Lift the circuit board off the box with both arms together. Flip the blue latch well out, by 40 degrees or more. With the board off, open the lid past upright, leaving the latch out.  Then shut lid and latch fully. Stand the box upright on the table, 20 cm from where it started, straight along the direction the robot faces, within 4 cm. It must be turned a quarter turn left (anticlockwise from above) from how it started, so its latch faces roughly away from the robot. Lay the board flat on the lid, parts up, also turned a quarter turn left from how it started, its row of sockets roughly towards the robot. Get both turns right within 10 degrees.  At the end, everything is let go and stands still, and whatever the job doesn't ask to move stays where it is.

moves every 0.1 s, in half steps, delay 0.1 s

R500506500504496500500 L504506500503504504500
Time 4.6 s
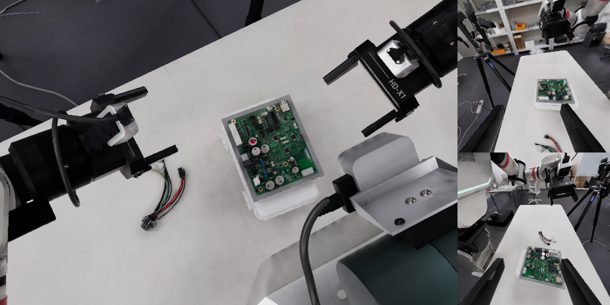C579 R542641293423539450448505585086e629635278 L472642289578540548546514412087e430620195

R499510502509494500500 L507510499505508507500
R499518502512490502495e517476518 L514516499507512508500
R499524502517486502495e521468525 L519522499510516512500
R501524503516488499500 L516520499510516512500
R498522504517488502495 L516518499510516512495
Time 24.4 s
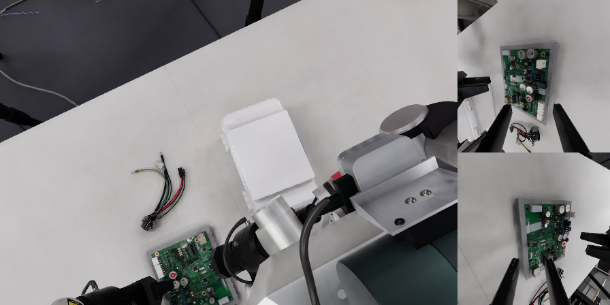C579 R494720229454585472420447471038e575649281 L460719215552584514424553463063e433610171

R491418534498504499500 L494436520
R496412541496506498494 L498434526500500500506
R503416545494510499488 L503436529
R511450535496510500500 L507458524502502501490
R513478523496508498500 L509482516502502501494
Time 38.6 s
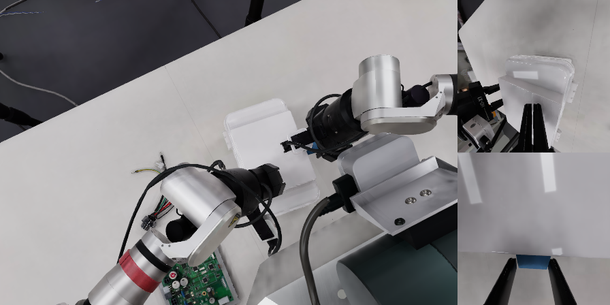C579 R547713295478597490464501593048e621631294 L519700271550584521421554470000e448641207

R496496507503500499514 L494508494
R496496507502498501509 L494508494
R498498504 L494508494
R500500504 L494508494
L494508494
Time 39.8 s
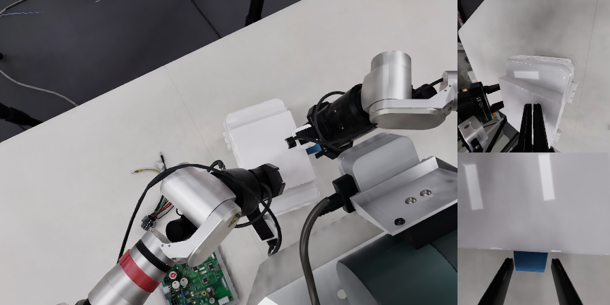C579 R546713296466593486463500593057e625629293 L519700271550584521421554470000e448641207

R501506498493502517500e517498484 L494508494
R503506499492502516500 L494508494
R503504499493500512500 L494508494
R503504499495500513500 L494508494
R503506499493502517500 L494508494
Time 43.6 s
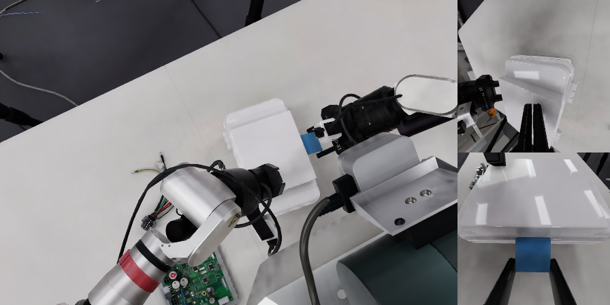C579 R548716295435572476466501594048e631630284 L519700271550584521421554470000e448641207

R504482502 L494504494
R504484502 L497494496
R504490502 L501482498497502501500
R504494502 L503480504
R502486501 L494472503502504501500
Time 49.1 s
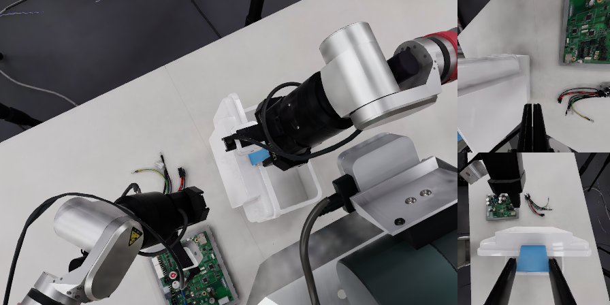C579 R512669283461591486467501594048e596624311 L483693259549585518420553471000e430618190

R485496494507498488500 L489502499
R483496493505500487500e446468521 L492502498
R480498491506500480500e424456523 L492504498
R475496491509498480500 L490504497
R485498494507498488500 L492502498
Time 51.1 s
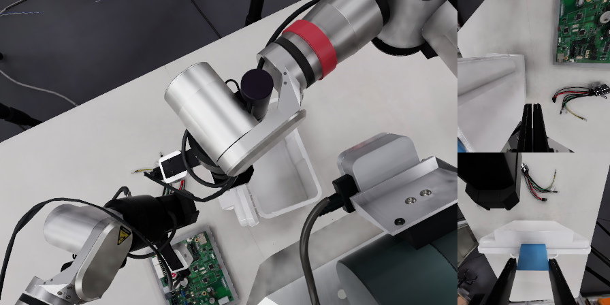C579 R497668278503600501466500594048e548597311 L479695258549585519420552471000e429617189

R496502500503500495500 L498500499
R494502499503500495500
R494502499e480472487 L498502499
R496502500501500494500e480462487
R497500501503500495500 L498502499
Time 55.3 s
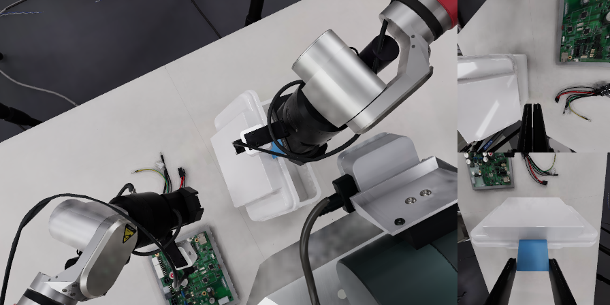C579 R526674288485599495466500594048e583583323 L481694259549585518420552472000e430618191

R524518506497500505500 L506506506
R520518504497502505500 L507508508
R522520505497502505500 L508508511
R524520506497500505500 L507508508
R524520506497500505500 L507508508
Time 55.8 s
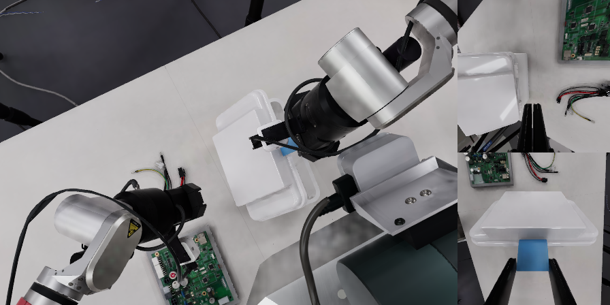C579 R532679291480598493466500594048e593587323 L483696261549585518420553472000e431620192

R522520505497500505500e542524493 L507510508
R520522504497500505500e543526491 L508510511
R520522501497502505500 L508512511
R519522503497502505500 L508510511
R520522504497500505500 L509510509
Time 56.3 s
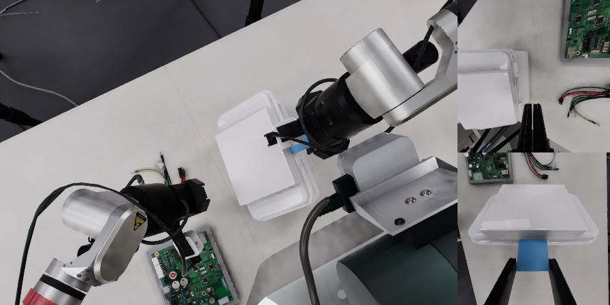C579 R537684292474596491466499594048e602591322 L484699264549585518420553472000e432623194

R514516503 L505506507
R512516502496502503500 L505508507
R514522503497502505500e529518488 L509510509
R518526505497500505500e533522488 L511510510
R518526505497500505500 L508510511
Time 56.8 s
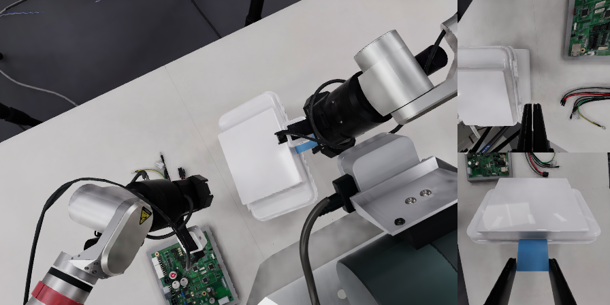C579 R540689293470595489466500594048e608593320 L486701266549585518420553472000e433626197

R516524504497502505500 L508510511
R512516502 L506506506
R512518502498500504500 L506506506
R513524505 L506510510
R516528504498502504500 L508510511
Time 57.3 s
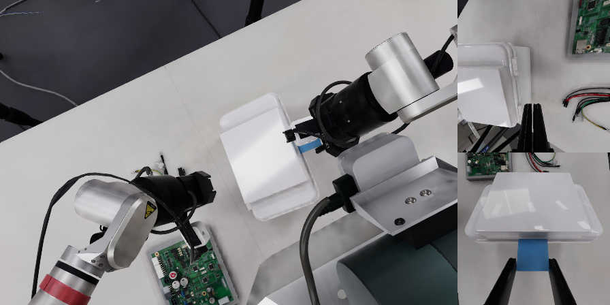C579 R543694294466593488466500594048e612596318 L487703268549585518420553471000e435628199

R514528503497502505500e520518488 L508510511
R516528504497500505500 L509510509
R511518501 L508506506
R511518501499502502500 L507506508
R510526503497502505500 L506510510
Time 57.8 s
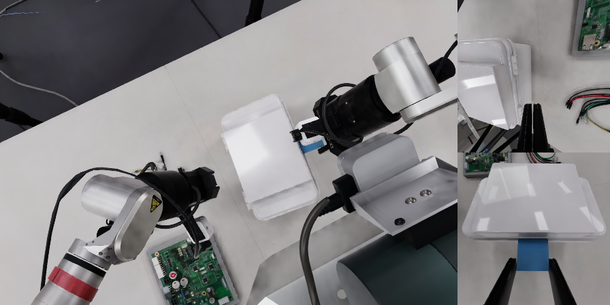C579 R545699295462592487466500594048e615599316 L488705270549585518420553471000e436630201

R512528504 L509510509
R511526501498500504500 L507510508
R509522500 L507508508
R509522500498500504500 L507506508
R509520500e510516489 L507506508
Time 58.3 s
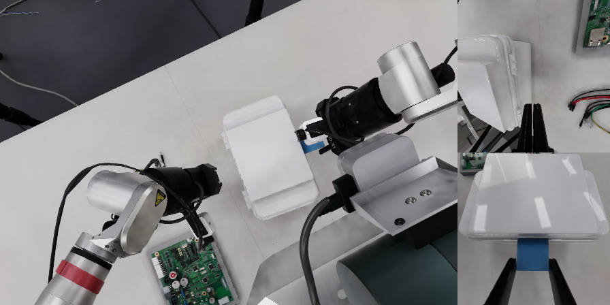C579 R547705296458589485466500594048e616602315 L489708272549585518420552471000e438632203

R507518499499500502500e510516489 L505506507
R505516498498502504500 L505504507
R504512500 L504502505
R504512500 L504504505
R503512499 L504504505
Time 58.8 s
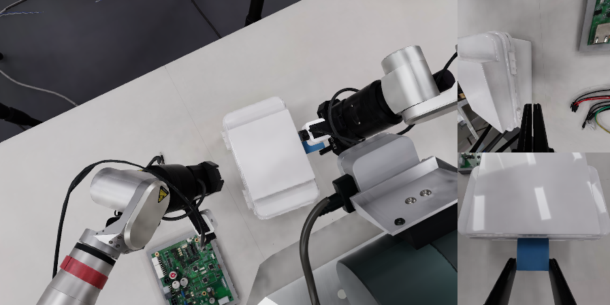C579 R548709296456588485467500594048e617605314 L490709273549585518420552471000e439633204

R503512499499500502500 L506504506
R503512499 L504504505
R503510499 L504502505
R504508497499500502500 L504502505
R504508497 L504502505
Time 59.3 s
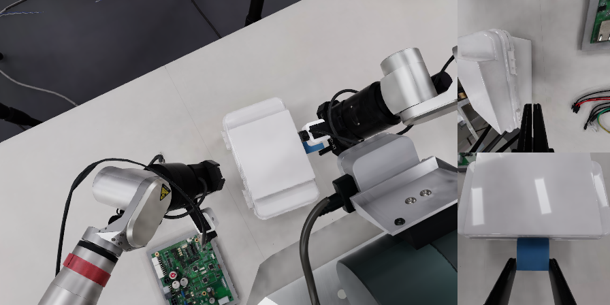C579 R548711296455588484467500594048e617606313 L491710274549585518420552471000e440633205

R503508499 L503502504
R503508499 L504502505
R504508497499500502500 L505502503
R504508497 L505502503
R503508499 L503502504
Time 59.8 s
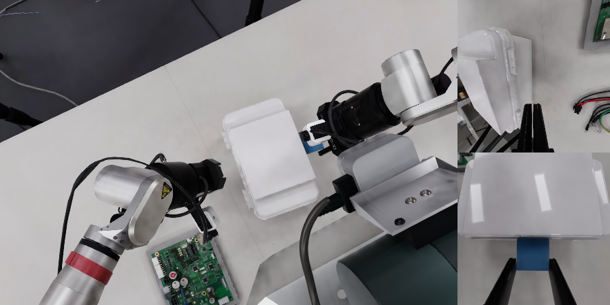C579 R548712296454587484467500594048e616607313 L491710275549585518420552471000e440634206

R503508499 L504502505
R504508497497500501500 L504502505
R504508497 L504502505
R503508499e506510492 L503502504
R503510499e509512491 L505502503
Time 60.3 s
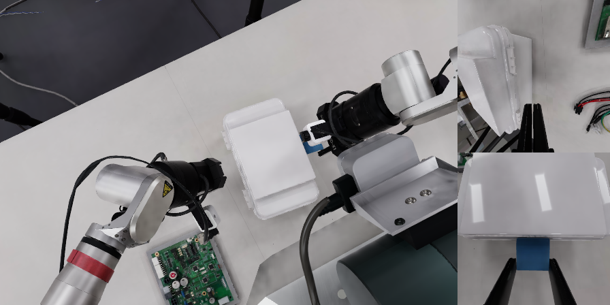C579 R548714296453587483466500594048e616608313 L491711275549585518420552471000e440634206

R504508497 L505502503
R505504498
R505502498
R504502497
R504502497
R505502498
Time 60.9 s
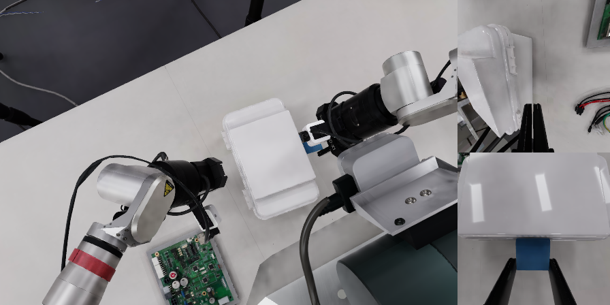C579 R548714296453587483466500594048e616609312 L492711276549585518420552472000e441634207

R504502497
R504502497
hold
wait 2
R502502501500500500514 L502502501
L504504502
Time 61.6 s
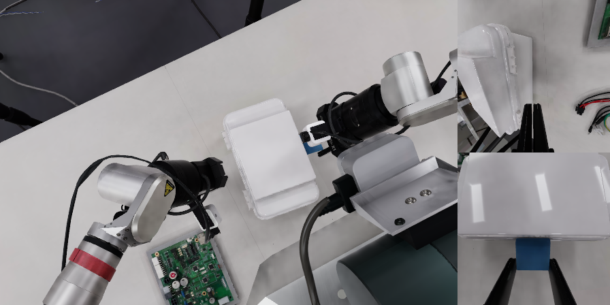C579 R549715296453587483467501594051e617609312 L492711276549585518420552472000e441635207

R497498501 L510506503
R495494502501500503495 L515510506
R493482501501500503495 L515510506
R494474499 L512510504
R493476501 L510508503
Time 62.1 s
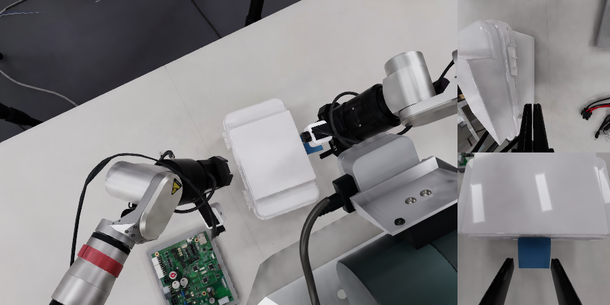C579 R548712295453586483467501594056e618608312 L495713277549585518420553472000e443636208

R493476501500500500492 L510508503
R490472502502500501492 L509508505
R489472503502498501495 L508506502
R495484502500498500483 L508504502
R496490503500500500484 L510504503
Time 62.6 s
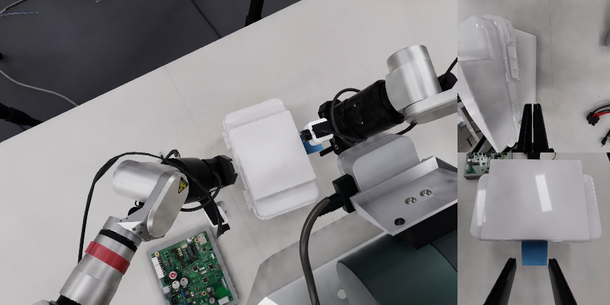C579 R547706295453587483466500594041e619605312 L497715278549585518420552472000e445638210

R497496501500500500475 L509504505
R496498503501500503481 L509504505
R496502503501500503482 L508502502
R497506501500500500490 L508502502
R494514499500500500490 L505502503
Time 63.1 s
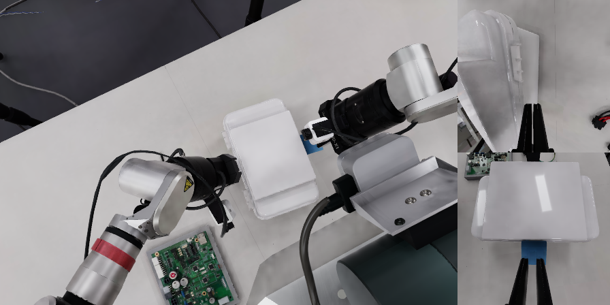C579 R547707295453587483467500594005e619605312 L499716279549585518420552472000e446639211

R492522498 L504502502
R492526498 L502500501
R490526497 L504500502
R493518496
R490518497 L504500500
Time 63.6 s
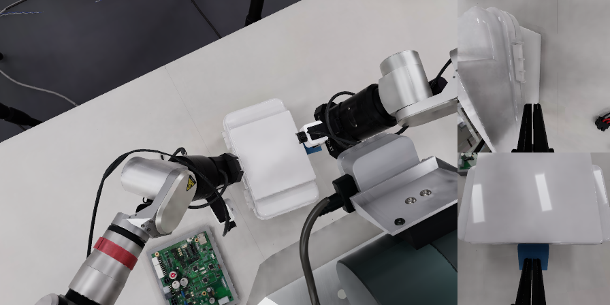C579 R546713295453587483467501594000e617609312 L500716279549585518420553472000e447639211

R486522497 L504500500
R488516496 L504500500
R487510495 L506498501
R480510494 L510498503
R479504498 L512496504498498499500
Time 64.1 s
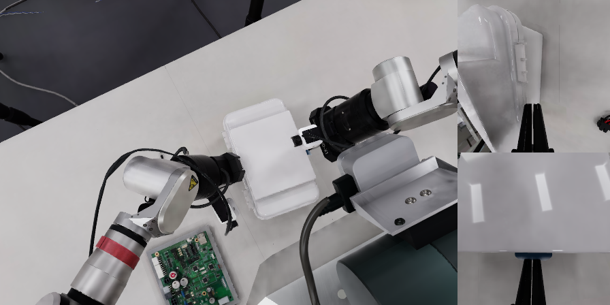C579 R544717294453587483467501594000e614613312 L501716280549585518420552472000e447639211

R481500501 L510496503498496499500
R481498510501496503500 L506496501500492500500
R480496517501494503500 L504496500501488498500
R478494520501494503500 L504496502501488498500
R478494520501492503500e475492514 L502498501501486498500
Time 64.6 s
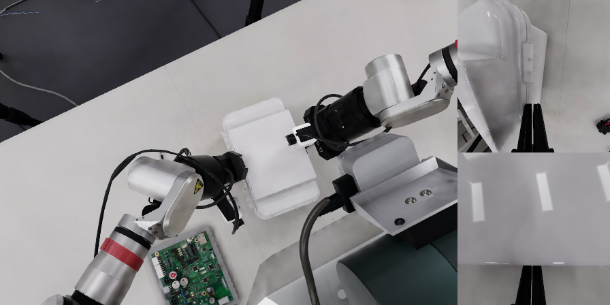C579 R542718296454587481464501593000e610612314 L502716280547586522422552465000e448640210

R477494522501492503500e476494512 L504496502501486498500
R475494521 L504496502501486498500
R474496523501496503500 L504496502501486498500
R477496522501494503500 L505498503501486498500
R474494523501494503500e497512496 L505496503501488498500
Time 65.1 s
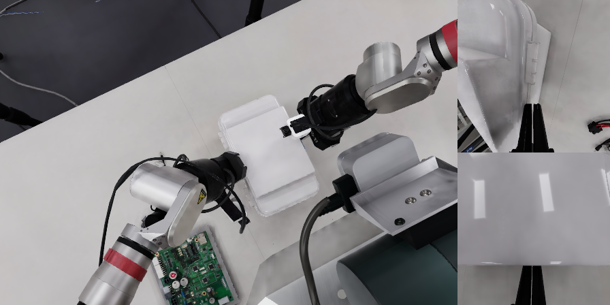C579 R539718302456587479459501591000e604611316 L501716280544586528428552454000e449642206

R475494521501494503500e507520490 L505496503501488498500
R477496517498496504500 L507496504501486498500
R476496519499496502500 L507496504501486498500
R475496518501496503500 L507496504502486496500
R475496518500494504500 L507494504502486496500
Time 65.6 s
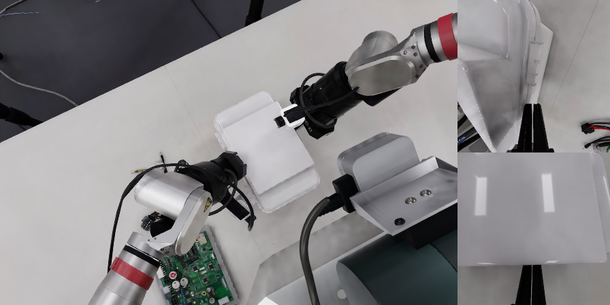C579 R536717307457587477454501589000e604614315 L501716281540586533434552446000e452643202

R475496516498494504500 L509494505501486498500
R475496516 L509496505501486498500
R473496517501496503500 L509496505501486498500
R472496515501494503500 L509494505501486498500
R472494515499494502500 L508494506502488496500
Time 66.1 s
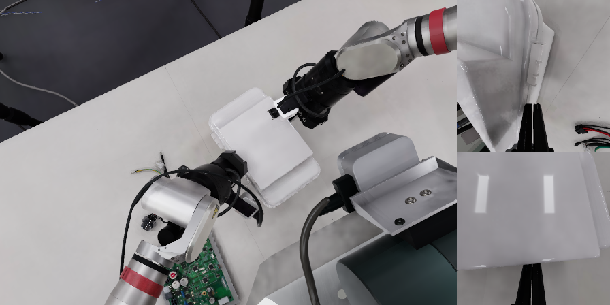C579 R532718312458587475449501586000e601616315 L501716281534586538442551437000e456646199

R471494516499494502500 L508494506502488496500
R470494518500494504500 L507494508503486499500
R471494516500496504500 L510494507503486499500
R473494513499496502500 L510494507501486498500
R472494510499494502500 L508494506501486498500
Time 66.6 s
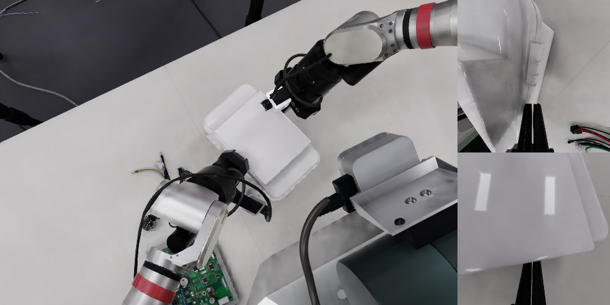C579 R529718317459587472445501584000e596618315 L501716282529586542450551430000e461648196

R467494514500494504500 L507494508502486496500
R468494513498494504500 L507494508502486496500
R471494512499494502500 L509494509503486499500
R472494510 L509494509503488499500
R475494505 L508494506502492496500
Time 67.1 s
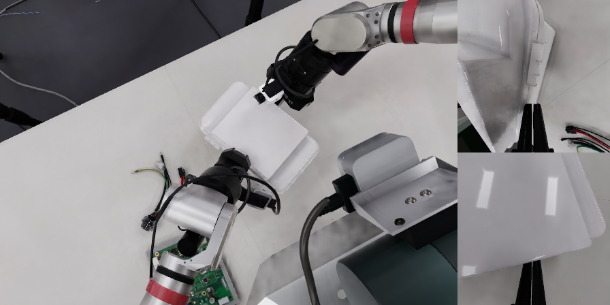C579 R525718321461587471442501581000e590620314 L502716283524585546459552425000e466650194

R476494503498496504500 L505494507501492498500
R476494503498494504500 L507494508501490498500
R475494505 L507494508501490498500
R478494499 L505494507
R479494498499496502500 L505494507503496499500
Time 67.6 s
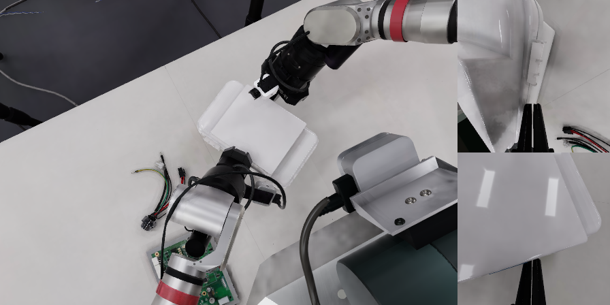C579 R522718324461587470440500580000e586622314 L502716284521586547464551422000e470651193

R479494500 L505494507504494497500
R478494499 L505494507504494497500
R479494500498496504500 L504494509503494499500
R482494500 L503494506e495500504
R484494501 L503496504501496498500e492498502
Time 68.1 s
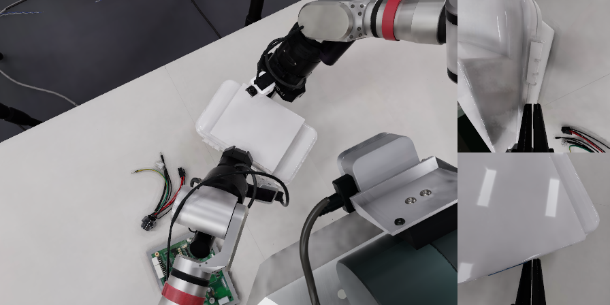C579 R520718325462587469438501578000e583622313 L503716284519585549469552421000e472651193

R486496501 L501494503
R487496502 L501494503
R489494503 L500496500
R492494502 L499496497
R493494505 L498496495
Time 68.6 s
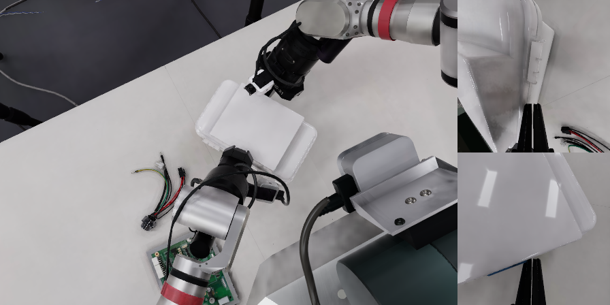C579 R520717326461587468437501578000e582623313 L503715284519585549469553421000e471651192

R494496506 L497498494
R494496506 L496500491
R494496506 L498500492
R494494506 L497500494
R494494506 L497500494
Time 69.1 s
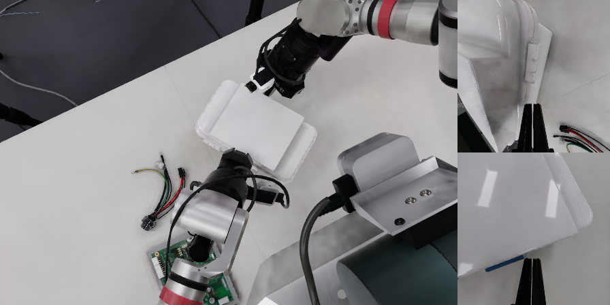C579 R520717327461586468437501578000e581623313 L503715283519585549469553421000e471651191

R494494508 L495500493
R494496506 L497500494
R492496502
R493496501
R493496501
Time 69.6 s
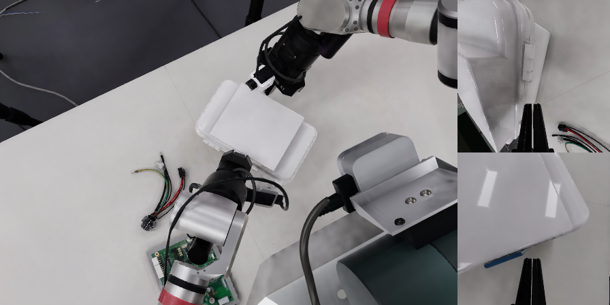C579 R520717328461586468437501578000e581623313 L502715282519585549469553421000e470650190

R493496501
R493496501
R495498502
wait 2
R502482508 L495482493
R505466516 L492466485
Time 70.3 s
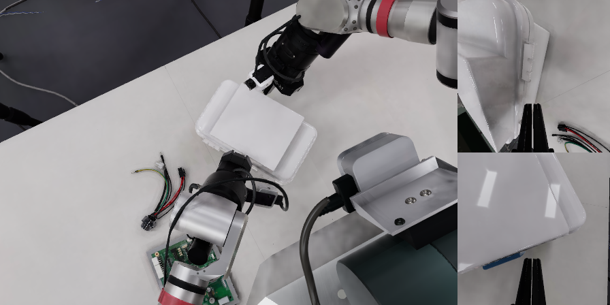C579 R519715328461586467437501578000e581622313 L502714281519585549469553421000e470650190

R509468518 L496470486
R506476510 L498476492
R504488505 L497488496
R505498503 L499498497
R504502500 L501500498
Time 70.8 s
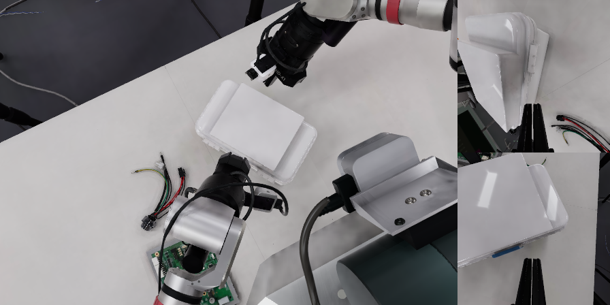C579 R520710330460586468437500578000e583619315 L501709279519585550469553421000e468649187

R506502501
R504502502
R505502503
hold
hold
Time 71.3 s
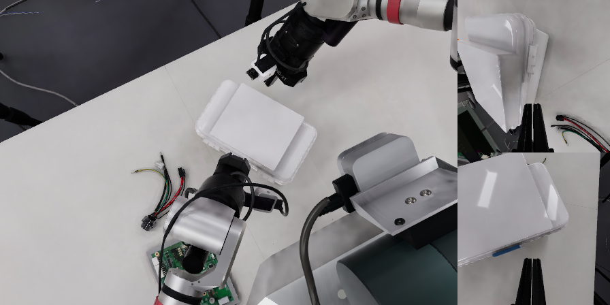C579 R520710331461586468437500578000e584618316 L501709279519585549469553421000e468649187

hold
R503490499502496501514 L497496496500500500514
R504478497504494502505 L494490490500502500506
R501474498 L493490487
R500474496504496502500 L491492486500504500500
R501474494505494503505 L490492485500506500505
R501472494505494503506 L488490485500506500506
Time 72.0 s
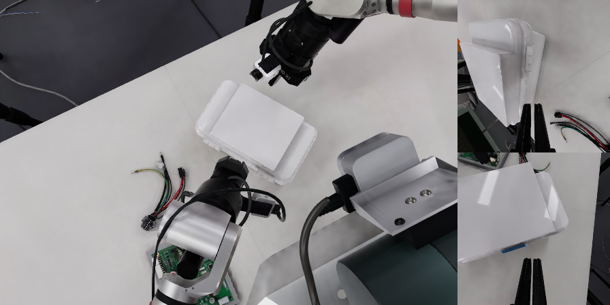C579 R521704329461587469433497575001e589614318 L499706276520585549467553422003e465647185

R499472493503494504505 L491488484500506500500
R499472493503494504500 L489490483500506500500
R499472493505494503500 L488490485
R496478486505494503506 L486494484500506500506
R493486478504492505506 L488498480500508500506
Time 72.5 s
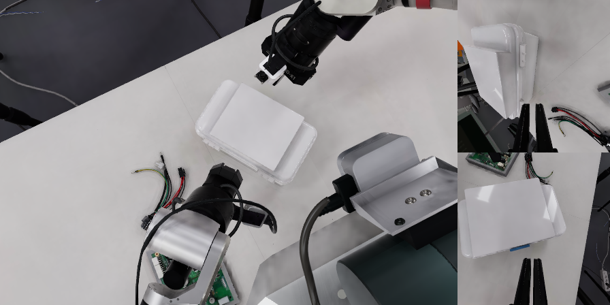C579 R521697326461587469429493571004e594609319 L497703272523585547463553424009e460644181

R493490476504492505500 L486498479500506500500
R493490476505492503500 L486498479500506500500
R493488476505492503500 L485498481500506500500
R492488477504492505500 L486498479500506500500
R493490483504492505500 L489498483500506500500
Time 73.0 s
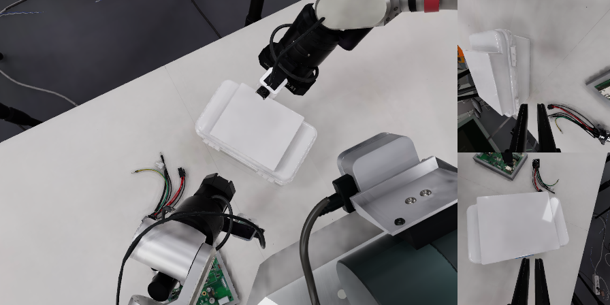C579 R520695319461587470424488564006e596606320 L493703267526585546459553426012e454639178

R492494480505494503500 L489500483500506500507
R492494477505494503500 L488500485500506500507
R492494473504492505500 L487502482500506500500
R491494475504492505500 L487502482500506500500
R491496475505492503500 L488502480500506500500
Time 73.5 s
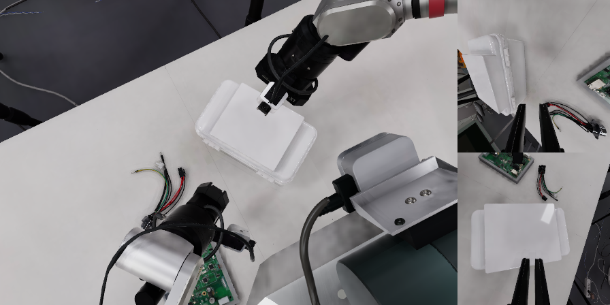C579 R518694313460587471420483558006e596605320 L490703262529585544455553428018e450635175

R491494475505492503500 L487500482500506500500
R492494473504492505500e504506497 L486502479500506500500
R492496480503494504500e504508497 L488502485
R493498478503494504508 L489502483500504500508
R491496475504492505508 L489500483500506500508
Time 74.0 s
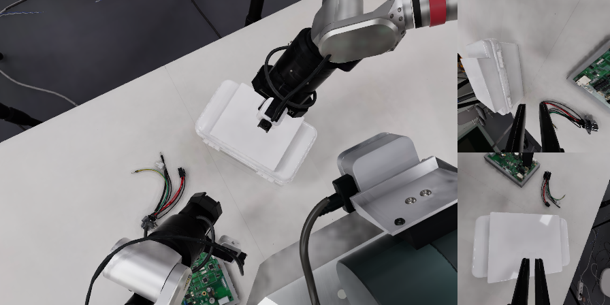C579 R516693307460587472417479552010e596605320 L487703258531585543451553431022e445629173

R491496470504492505500 L486502479498506499500
R488494471504492505500 L486502479500506500500
R488494471505492503500 L486504479499506502500
R488494471505492503500 L488504480498506499500
R488496471503490504500 L486504479498506499500
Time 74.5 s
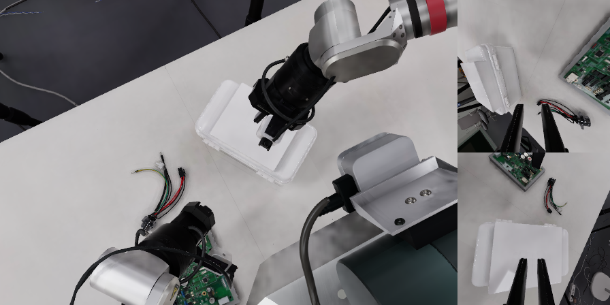C579 R515692300459587473415474545014e595605321 L484703253534585541448553433025e441624172

R491496475503492504500 L487504482499506502500
R488498476504494505500 L491504484500506500507
R487500473504492505500 L490506481500506500507
R486498470503490504500 L485508481499506502500
R488498471503492504500 L486506479498506499500
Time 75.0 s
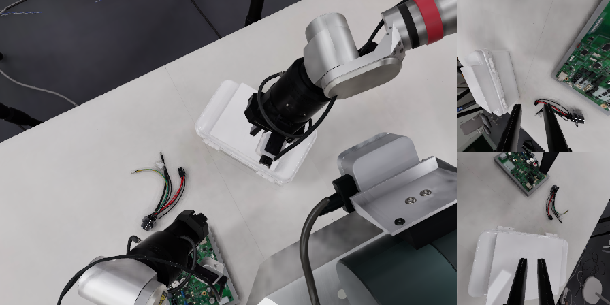C579 R512691294459587473412470538014e593605320 L481704249536585539444553436032e438619172

R488500471504492505500 L486506479498506499500
R489500469504490505500 L487506482499506502500e493486496
R489500469503492504500 L487504482500506500500e496486495
R493502476502494501500 L490504485
R493504476504494502508e495520493 L487506486499504502508
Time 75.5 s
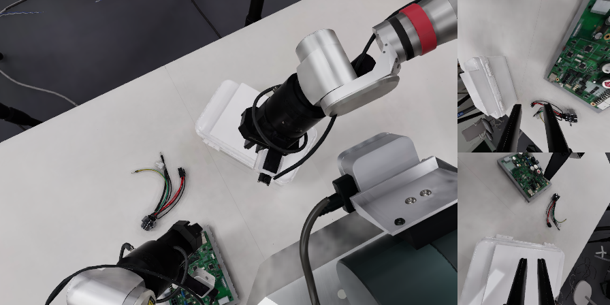C579 R509691287458587473411466530014e591608320 L478705244538585537441553439032e435614172

R490504472505492503508e495522493 L488506485500506500508
R487502468503492504500 L487508482500506500500
R486502470503492504500 L485508481499506502500
R488502471503492504500 L487506482500506500500
R489502469503492504500 L486506484500506500500
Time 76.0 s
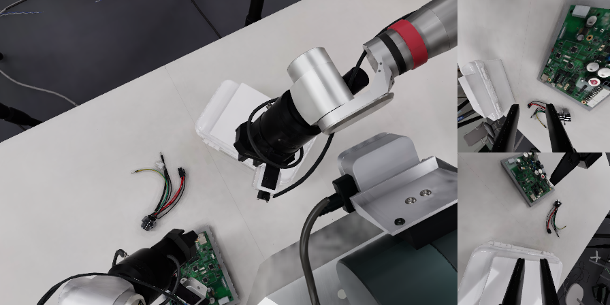C579 R507692281457587474410462522021e588612319 L476706240541585534437553443039e433611172

R489504469503492504500 L486506484
R492504473504494502500 L489506487500504500500
R493504474504494502500 L490506485500506500507
R491504470503492504500 L486506484499506502507
R489504469503492504500 L487506482499506502500
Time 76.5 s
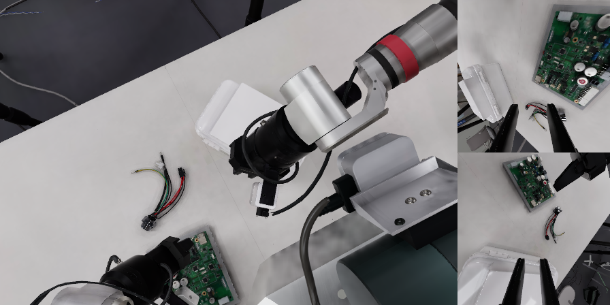C579 R504693274456586475410459515021e585615317 L473708236542585532434553446045e431607174

R489504469504492502500 L487506482500506500500
R491504470504492502500 L486506484498506499500
R491504470503492504500 L484508483
R491504470503492504500 L484508483500504500500
R492504473504492502500 L488506485500506500500
